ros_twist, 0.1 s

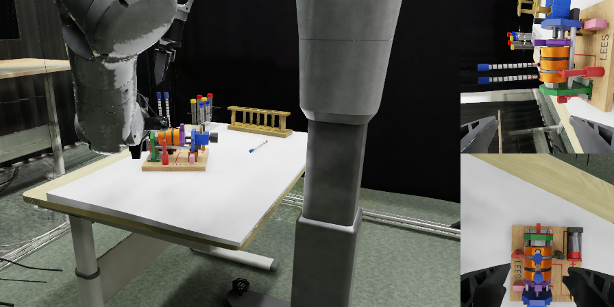R 473 -131 243, 22 11 -97, 42 -91 -1, 49. L 433 7 153, 39 -88 -26, -12 23 -97, 59. Camera -139 736 389, 41 -85 -32, -90 -43 0

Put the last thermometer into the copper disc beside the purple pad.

right_twist: {linear: {x: 0.020, y: -0.027, z: 0.013}, angular: {x: -0.03, y: -0.12, z: 0.01}}
right_gripper: {position: 0.050}
left_twist: {linear: {x: 0.000, y: 0.000, z: 0.000}, angular: {x: 0.00, y: 0.00, z: 0.00}}
left_gripper: {position: 0.060}
